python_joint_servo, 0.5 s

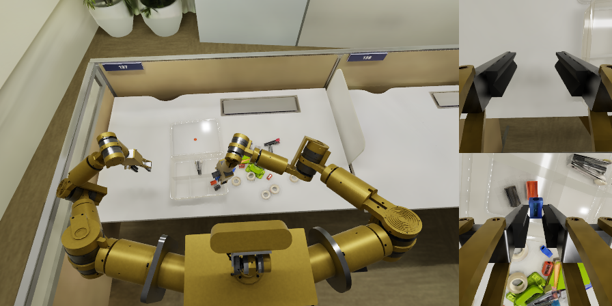R joints -22 107 31 -46 40 86 -41, 399 76 79, 20 18 -96, 92 30 25, 16. L joints 25 46 -44 -108 -70 117 -65, 432 443 152, 13 -1 -99, -1 -100 1, 50. Camera -86 43 1266, 46 -2 -89, -5 -100 -1
right.servo_j([-0.388, 1.863, 0.549, -0.796, 0.705, 1.507, -0.715])
right.gripper.move(0.016)
left.servo_j([0.445, 0.805, -0.761, -1.887, -1.229, 2.037, -1.134])
left.gripper.move(0.050)

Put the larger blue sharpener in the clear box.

right.servo_j([-0.426, 1.874, 0.540, -0.728, 0.680, 1.441, -0.746])
right.gripper.move(0.000)
left.gripper.move(0.052)
